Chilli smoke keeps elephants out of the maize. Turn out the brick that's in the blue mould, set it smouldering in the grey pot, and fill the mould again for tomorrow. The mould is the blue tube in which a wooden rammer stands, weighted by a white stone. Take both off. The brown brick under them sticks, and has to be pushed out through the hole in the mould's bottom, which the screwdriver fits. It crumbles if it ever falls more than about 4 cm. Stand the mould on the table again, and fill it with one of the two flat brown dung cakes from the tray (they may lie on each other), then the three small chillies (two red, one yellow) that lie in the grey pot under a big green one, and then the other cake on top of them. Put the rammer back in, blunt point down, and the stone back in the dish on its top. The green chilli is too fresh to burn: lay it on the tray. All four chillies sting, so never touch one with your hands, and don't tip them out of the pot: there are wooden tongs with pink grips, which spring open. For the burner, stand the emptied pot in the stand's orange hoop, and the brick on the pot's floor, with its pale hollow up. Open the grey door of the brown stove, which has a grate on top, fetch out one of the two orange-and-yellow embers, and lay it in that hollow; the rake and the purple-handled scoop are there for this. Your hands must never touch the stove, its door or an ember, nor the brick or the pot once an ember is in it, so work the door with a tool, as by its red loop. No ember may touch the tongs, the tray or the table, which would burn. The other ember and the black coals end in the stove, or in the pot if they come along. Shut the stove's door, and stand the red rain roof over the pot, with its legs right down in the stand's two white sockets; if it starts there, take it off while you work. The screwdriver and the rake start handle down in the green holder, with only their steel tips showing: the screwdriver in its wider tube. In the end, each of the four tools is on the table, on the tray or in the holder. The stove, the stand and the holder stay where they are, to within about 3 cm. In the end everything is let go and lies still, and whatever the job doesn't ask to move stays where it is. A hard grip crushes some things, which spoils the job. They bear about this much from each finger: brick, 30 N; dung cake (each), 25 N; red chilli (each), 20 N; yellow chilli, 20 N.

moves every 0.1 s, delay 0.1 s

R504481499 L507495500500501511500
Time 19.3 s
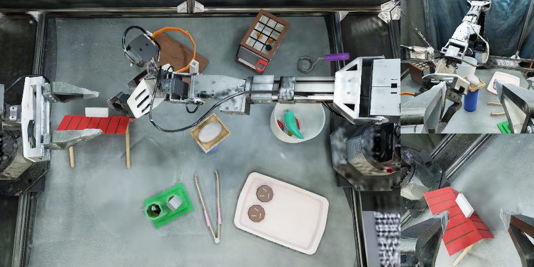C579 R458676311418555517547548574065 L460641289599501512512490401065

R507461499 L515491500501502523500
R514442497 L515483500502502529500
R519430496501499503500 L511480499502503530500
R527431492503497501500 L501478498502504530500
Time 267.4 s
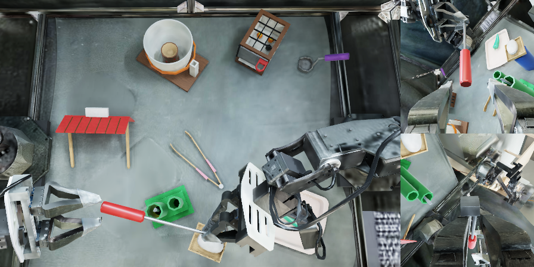C579 R506634236439562450484429431005 L466632246596528504482572433047

L517495498499499500500
L518497498
L519498498
L519498498
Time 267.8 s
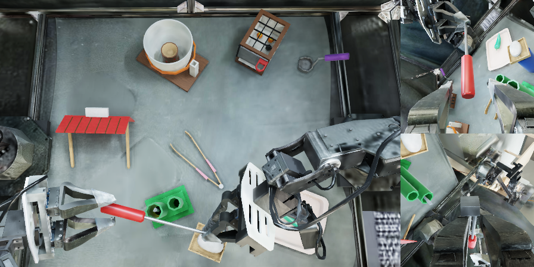C579 R506634236439562450484429431005 L472632246595529505481572433047

L520499498
L513496498
L507494498
L503493497
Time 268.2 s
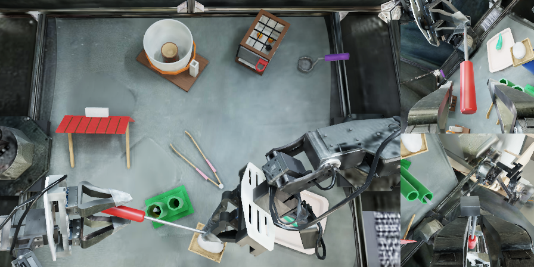C579 R506634236439562450484429431005 L477634246595529505481572434047

L502492497
L501493497498500499460
L501494498498500499460
L500497499499500500467
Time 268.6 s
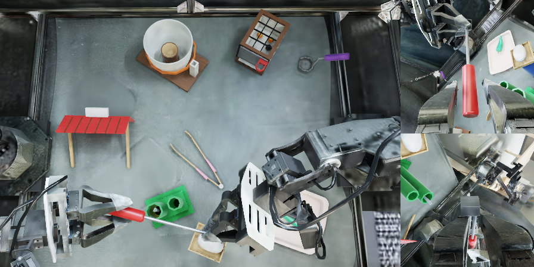C579 R506634236439562450484429431005 L478633246596529504482572433025

L500499499499500500483
L500498499499500500483
L500499499500500500483
hold
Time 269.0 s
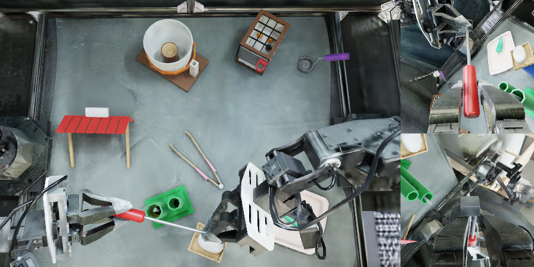C579 R506634236439562450484429431005 L478633245596529504482571432017

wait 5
R499501500501500500522
R499500500500500500522
R500501499500500499516
hold
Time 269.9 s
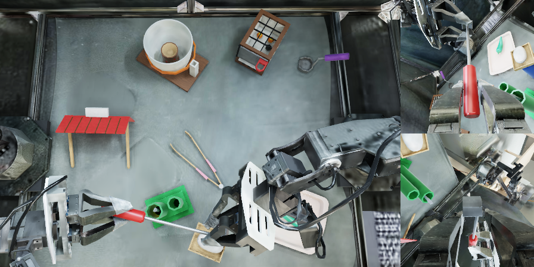C579 R506634236439562451484430431025 L478632245596529505482571432017

hold
hold
hold
R507492506
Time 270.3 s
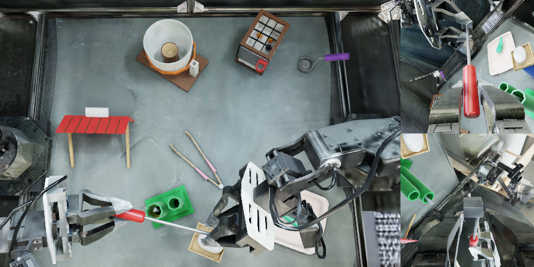C579 R507634236440563451484430431026 L478632245596529505482571432017

R516484513500501500500
R525481524499507500516
R531483530498511499516
R539493538498517496509 L510507512490493498490
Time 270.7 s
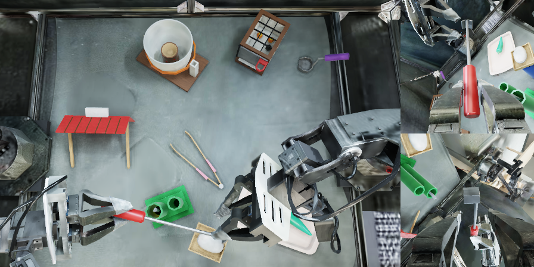C579 R512629241438563453480429432036 L478632245596529505482571432017

R543500543498522494500 L519514524481486497490
R546506548497526493500 L526519534477482496490
R547510550497527493500 L527523537477481496490
R547515551497528493500 L527524536477481496490
